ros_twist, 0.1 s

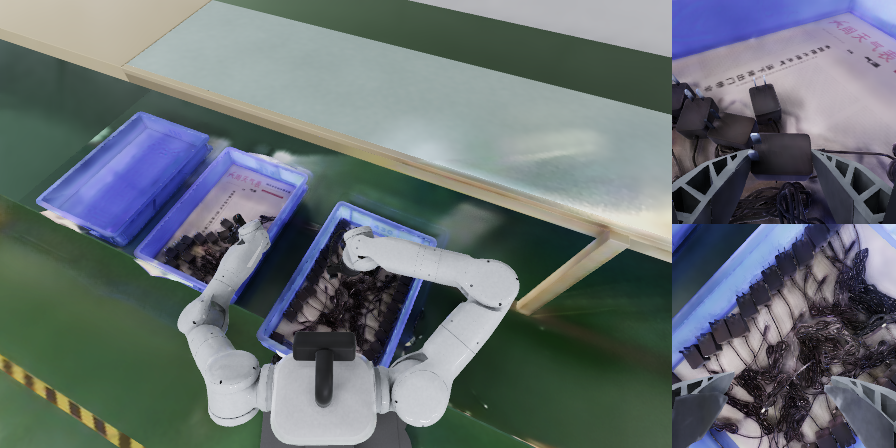R 363 -55 217, 18 15 -97, 31 -95 -9, 79. L 623 365 62, 55 45 -71, 62 -79 -1, 45. Camera -118 -21 1251, 55 0 -84, 1 -100 1

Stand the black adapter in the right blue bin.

right_twist: {linear: {x: 0.169, y: 0.121, z: 0.026}, angular: {x: 0.24, y: 0.03, z: -0.33}}
right_gripper: {position: 0.073}
left_twist: {linear: {x: 0.000, y: 0.010, z: 0.242}, angular: {x: 0.01, y: -0.01, z: -0.03}}
left_gripper: {position: 0.032}
